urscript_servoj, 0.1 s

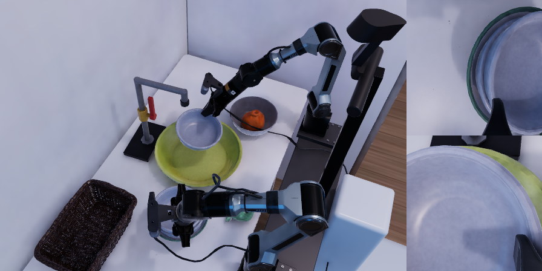R joints 30 89 -51 -4 16 23, 350 -102 152, 55 31 -77, 26 -95 -20, 7. L joints 19 65 -48 -19 63 -6, 235 323 189, 34 -19 -92, 48 -80 34, 50. Camera -46 754 1186, 27 -57 -78, -90 -43 0
servoj([0.5301, 1.5605, -0.8980, -0.0691, 0.2757, 0.3932]) # right
rq_move(237) # right
servoj([0.3345, 1.1321, -0.8329, -0.3329, 1.0927, -0.1013]) # left
rq_move(128) # left

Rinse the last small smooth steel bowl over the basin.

servoj([0.5373, 1.4900, -0.7749, -0.1474, 0.0802, 0.2840]) # right
rq_move(255) # right
rq_move(127) # left
